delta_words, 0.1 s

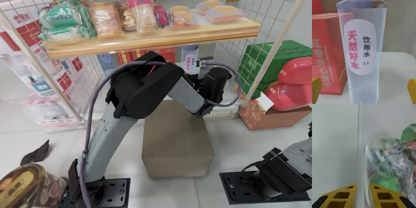R 540 479 120, 61 69 -39, -40 -15 -90, 11. L 149 324 509, -11 1 99, 99 2 11, 94. Camera 481, -7 70 71, 100 9 0

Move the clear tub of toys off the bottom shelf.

R away 2 tipaway 1 open 14 L left 6 away 34 tipaway 0 open 1
